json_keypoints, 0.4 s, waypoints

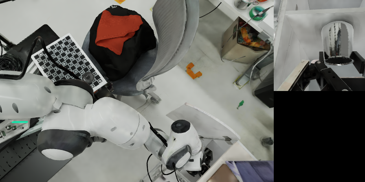R 715 437 63, 71 -3 -70, 4 100 0, 56. Camera 392 309 950, -18 16 -97, 66 75 0
{"arm": {"points": [630.2, 440.7, 147.5, 713.9, 399.6, 63.1, 716.8, 475.1, 63.0]}}

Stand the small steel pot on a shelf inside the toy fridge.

{"arm": {"points": [628.3, 440.4, 146.2, 711.8, 386.8, 61.7, 715.1, 488.5, 61.6]}}
